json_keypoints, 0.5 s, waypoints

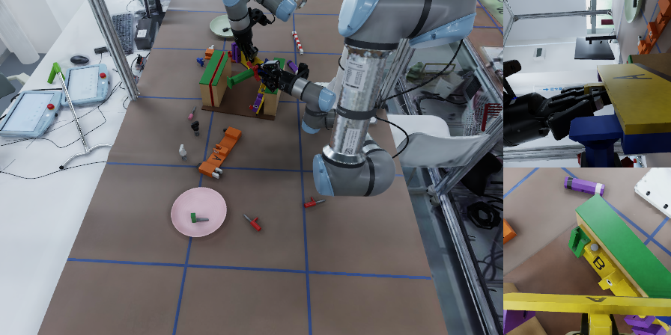R 433 -16 226, -20 -17 -97, -64 77 0, 21. L 394 88 253, 83 -56 0, 2 4 -100, 26. Camera 377 1112 1026, 3 -58 -82, -100 -4 0
{"right": {"points": [456.9, 4.5, 341.9, 446.6, -31.3, 226.0, 420.1, 0.3, 225.9]}, "left": {"points": [294.5, 155.5, 253.0, 394.2, 88.8, 229.8, 393.1, 87.1, 275.8]}}

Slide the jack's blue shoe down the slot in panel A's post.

{"right": {"points": [456.5, 4.8, 342.0, 439.4, -22.9, 226.1, 426.5, -7.5, 226.0]}, "left": {"points": [293.1, 154.8, 262.9, 394.3, 90.3, 251.9, 393.8, 89.3, 272.2]}}
